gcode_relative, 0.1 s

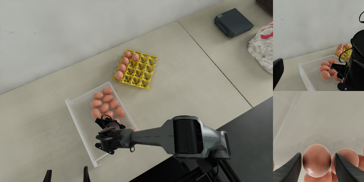R 281 31 37, 37 -11 -92, 77 59 24, 48. L 167 205 247, 92 -39 -1, -39 -91 -11, 99. Camera 117 -13 755, 35 -17 -92, -46 -89 -1

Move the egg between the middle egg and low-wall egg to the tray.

T1 G91 G1 X0.0 Y0.0 Z0.0 A0.0 B0.0 C0.0 S47.5
